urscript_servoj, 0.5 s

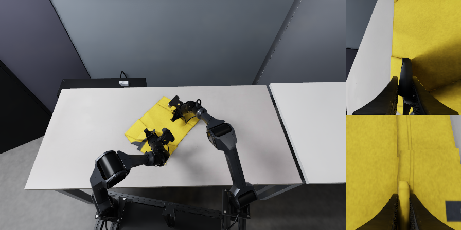R joints 28 140 -104 39 29 -59, 520 -27 19, 39 47 -79, 77 -64 0, 12. L joints -66 110 -52 79 56 -63, 334 100 92, 81 26 -53, -38 -47 -80, 13. Camera -136 -2 1013, 54 -1 -84, -3 -100 -1
servoj([0.4914, 2.4419, -1.8065, 0.6791, 0.5133, -1.0231]) # right
rq_move(225) # right
servoj([-1.1585, 1.9141, -0.9127, 1.3736, 0.9793, -1.1052]) # left
rq_move(223) # left

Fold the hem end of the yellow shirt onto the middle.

rq_move(255) # right
servoj([-1.1898, 1.9908, -0.9072, 1.4212, 0.9827, -1.2377]) # left
rq_move(255) # left
